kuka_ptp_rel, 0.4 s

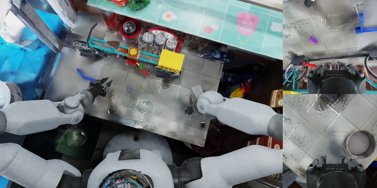R joints 84 43 -155 133 129 -30 17, 260 -296 58, 2 6 -100, 33 -94 -5, 39. L joints 113 49 -42 -135 65 16 22, 427 99 130, 56 -44 -70, 58 82 -5, 23. Camera 160 -41 1182, 17 -1 -98, -6 -100 0

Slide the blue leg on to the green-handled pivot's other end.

R: PTP_REL {A1 -0.18, A2 4.91, A3 -5.07, A4 -2.30, A5 8.34, A6 -0.65, A7 -1.81}
R: GRIP(41.0)
L: PTP_REL {A1 -1.78, A2 0.75, A3 -1.20, A4 -0.02, A5 -6.29, A6 -4.80, A7 1.20}
L: GRIP(24.0)
